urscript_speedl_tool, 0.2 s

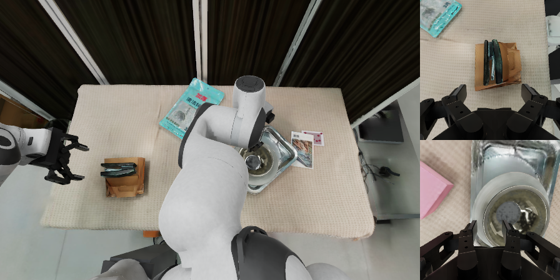R 137 787 292, 11 99 -12, 66 -17 -73, 40. L -395 693 193, 42 91 1, 4 -1 -100, 85. Camera 877, 1 93 37, 100 -1 0

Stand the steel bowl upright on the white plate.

speedl(in_tool([-0.004, -0.010, 0.065, 0.00, 0.00, 0.00]), a=5) # right
rq_move(134) # right
speedl(in_tool([0.000, 0.000, 0.000, 0.00, 0.00, 0.00]), a=5) # left
rq_move(1) # left
